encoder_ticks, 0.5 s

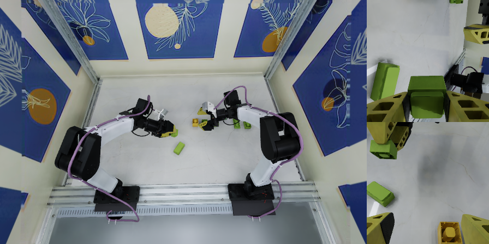R joints 12 102 58 -17 -62 -60, 331 -83 121, 5 91 -41, 100 -4 3, 63. L joints -23 93 53 -23 53 -31, 263 48 119, -5 -84 -54, -6 -54 84, 31. Camera -113 -5 851, 51 0 -86, -2 -100 -1
2185,3203,2708,1855,1340,1368,63,1792,3103,2652,1790,2650,1698,31

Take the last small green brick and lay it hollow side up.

2171,3235,2469,2673,1136,1949,64,1807,3243,2541,2509,2849,1176,20
